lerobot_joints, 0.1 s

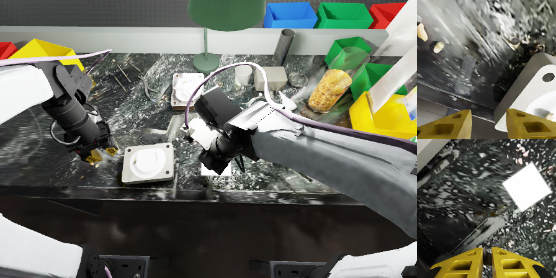R joints 40 98 65 -38 -6 -15, 273 2 73, 18 29 -94, 83 -56 -1, 6. L joints 9 101 72 -70 3 -22, 274 286 78, -14 -7 -99, 52 -86 -1, 25. Camera 56 -1 559, 49 2 -87, 3 -100 -1
{"right_j1.pos": 40.1, "right_j2.pos": 97.7, "right_j3.pos": 65.2, "right_j4.pos": -38.3, "right_j5.pos": -5.5, "right_j6.pos": -14.9, "right_grip.pos": 7, "left_j1.pos": 8.9, "left_j2.pos": 100.7, "left_j3.pos": 72.3, "left_j4.pos": -70.3, "left_j5.pos": 2.8, "left_j6.pos": -22.0, "left_grip.pos": 27}

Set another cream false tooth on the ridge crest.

{"right_j1.pos": 45.1, "right_j2.pos": 102.1, "right_j3.pos": 72.5, "right_j4.pos": -41.1, "right_j5.pos": -5.3, "right_j6.pos": -14.1, "right_grip.pos": 2, "left_j1.pos": 12.8, "left_j2.pos": 98.6, "left_j3.pos": 71.6, "left_j4.pos": -68.3, "left_j5.pos": 1.8, "left_j6.pos": -22.7, "left_grip.pos": 27}
